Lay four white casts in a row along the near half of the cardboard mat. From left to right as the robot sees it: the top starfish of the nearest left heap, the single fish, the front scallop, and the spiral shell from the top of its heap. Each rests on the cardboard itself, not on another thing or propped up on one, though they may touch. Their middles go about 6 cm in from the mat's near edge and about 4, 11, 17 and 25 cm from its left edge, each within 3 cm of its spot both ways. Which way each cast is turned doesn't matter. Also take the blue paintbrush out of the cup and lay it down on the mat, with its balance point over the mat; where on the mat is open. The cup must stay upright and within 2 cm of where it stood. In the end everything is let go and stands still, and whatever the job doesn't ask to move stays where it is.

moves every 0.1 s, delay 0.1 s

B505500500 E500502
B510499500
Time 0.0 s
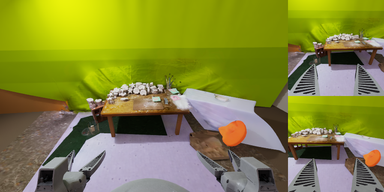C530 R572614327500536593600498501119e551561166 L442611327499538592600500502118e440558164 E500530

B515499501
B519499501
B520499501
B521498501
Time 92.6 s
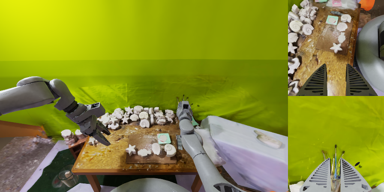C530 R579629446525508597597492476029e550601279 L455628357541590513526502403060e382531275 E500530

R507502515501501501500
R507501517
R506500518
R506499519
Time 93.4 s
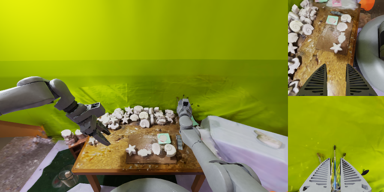C530 R582630456526507596597493475029e551592293 L455628357541590513526502403060e382531275 E500530

R500500502500500500495
R500500501500500500495
R500501500500500500492
R500501500500500500492
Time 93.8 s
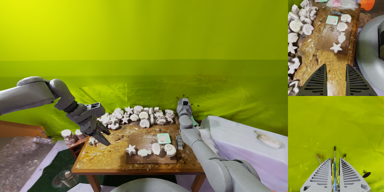C530 R582630457525507596597493475021e551591294 L455628357541590513526502403060e382531275 E500530

R501501500500500500492
R501500500500500500492
R500500500500500500494
R500500500500500500495
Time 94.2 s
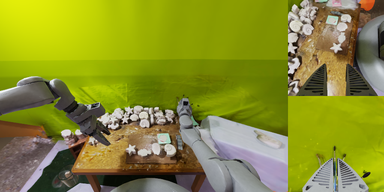C530 R583630457526507596597493475008e551591295 L455628357541590513526502403060e382531275 E500530

R500501500500500500495
hold
hold
hold
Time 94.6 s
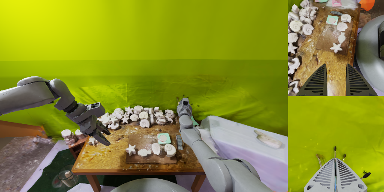C530 R583630457525507596597493475002e551591294 L455628357541590513526502403060e382531275 E500530

hold
R500497499
R500494499
R500485499502500500500
R499477500504500500500
R499469499505500500500
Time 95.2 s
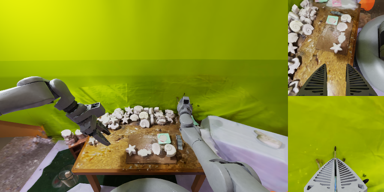C530 R583623457526504597597494474002e551593292 L455628357541590513526502403060e382531275 E500530

R499465497505500500500
R498464496504500500500
R498465495503499500500
R498464494
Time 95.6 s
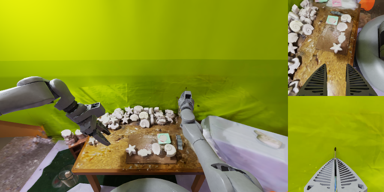C530 R583607456526498597597496474002e551596288 L455628357541590513526502403060e382531275 E500530

R499465494502500500500
R500480496
R499495498
R499502499
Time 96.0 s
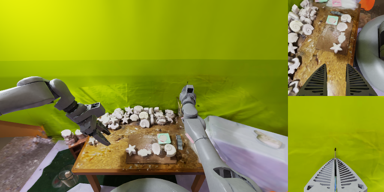C530 R583598455526496597597497474002e551598285 L455628357541590513526502403060e382531275 E500530

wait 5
R490504494498497497500
R481509488495494494500
R474514483493491491500
R472515480492490490500
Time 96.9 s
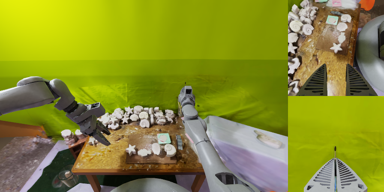C530 R576601451518500598598489482002e553601280 L455628357541590513526502403060e382531275 E500530

R479513484494492492500
R479513484494492492500
R474514482492490491500
R480511485494492493500
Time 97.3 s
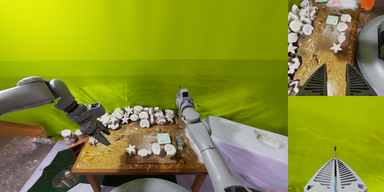C530 R565606443505509599597475497002e558605273 L455628357541590513526502403060e382531275 E500530

R481511485494492492500
R474514482492489489500
R481510486494492492500
R483510486494492492500
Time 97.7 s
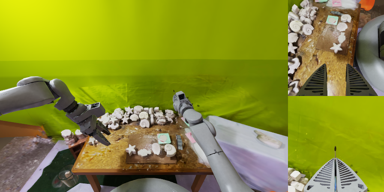C530 R556611437494518598593464512002e563607269 L455628357541590513526502403060e382531275 E500530

R474513483492489490500
R483509488494493492500
R484508488494493492500
R475510484492489490500
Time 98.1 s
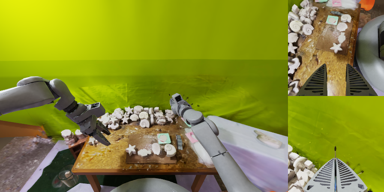C530 R549615432487527595587457525002e569607268 L455628357541590513526502403060e382531275 E500530

R484505489495492492500
R486505490495493492500
R476510484492489490500
R485504490495492493500
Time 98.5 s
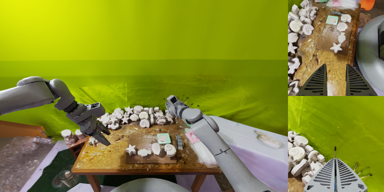C530 R539620425477540589576450542002e575606270 L455628357541590513526502403060e382531275 E500530

R488503491496493492500
R477510485493490489500
R486504491495493493500
R489501493495493493500
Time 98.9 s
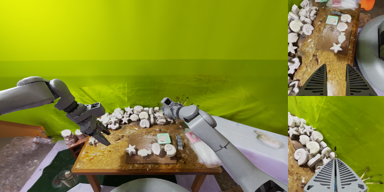C530 R532623421473549583565446553002e580603275 L455628357541590513526502403060e382531275 E500530

R478509485492489489500
R486502492496493492500
R489499494496494493500
R478509485492490490500
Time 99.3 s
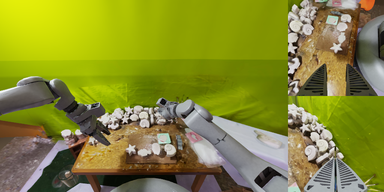C530 R524628415470560574552445565002e584598281 L455628357541590513526502403060e382531275 E500530

R487503492495493493500
R489499495496493492500
R480509486493490490500
R487502493496493493500e496489516
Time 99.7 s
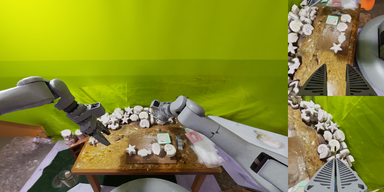C530 R515632408469571563534446577002e585592290 L455628357541590513526502403060e382531275 E500530

R488501495496494493500e493489517
R475510484492490491500
R482503491495493493500
R484499494496493493500
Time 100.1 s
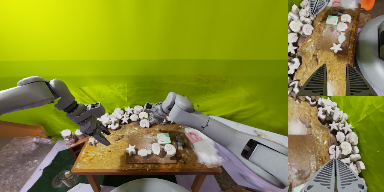C530 R509635403470578555521450584002e582588297 L455628357541590513526502403060e382531275 E500530

R477508486493490490500
R481503491495492493500
R479499493496493493500
R475508485494491491500
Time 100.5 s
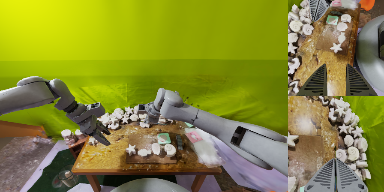C530 R501640397474586544506456590002e577582304 L455628357541590513526502403060e382531275 E500530

R477504489495492493500
R478506491496492494500
R475513486495491493500e479481515
R474515484494492493500e477480515
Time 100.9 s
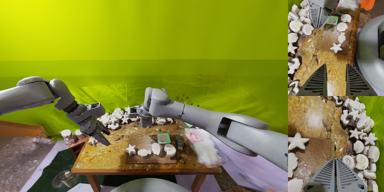C530 R492646390479592533491465593002e569577309 L455628357541590513526502403060e382531275 E500530

R479513493497494495500
R481518494498496497500
R485522491498497498500
R489516492498498499500
